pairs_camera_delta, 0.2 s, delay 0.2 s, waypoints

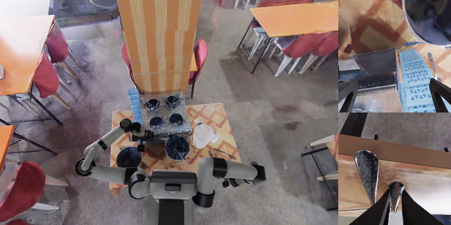R 365 427 1359, -19 -2 98, -95 27 -17, 14. L -168 183 1194, -2 49 87, -100 -3 -1, 89. Camera 1398, 2 -50 -87

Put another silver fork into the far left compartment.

R: position x=+1 y=-2 z=+1 rotation rx=-0.3 ry=+0.7 rz=+0.0 grip=-14
